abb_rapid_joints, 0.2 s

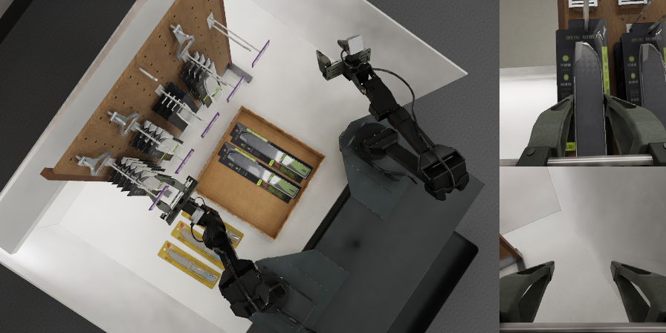R joints -29 -37 60 3 10 3, 288 -433 272, 75 -35 -56, -48 -87 -9, 68. L joints -18 15 42 -16 -87 11, 470 205 356, 88 0 47, 1 -100 -2, 38. Camera 251 54 1436, 3 -4 -100, -82 -57 0
T_ROB_R: MoveAbsJ [-29.4,-37.3,60.2,2.5,9.7,2.8], vmax, fine, tool0;
T_ROB_R: g_MoveTo 68.4;
T_ROB_L: MoveAbsJ [-18.1,15.3,41.7,-15.7,-87.0,11.2], vmax, fine, tool0;
T_ROB_L: g_MoveTo 38.2;

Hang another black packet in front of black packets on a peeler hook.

T_ROB_R: g_MoveTo 68.6;
T_ROB_L: MoveAbsJ [-18.2,15.4,41.5,-15.8,-87.2,10.8], vmax, fine, tool0;
T_ROB_L: g_MoveTo 54.6;
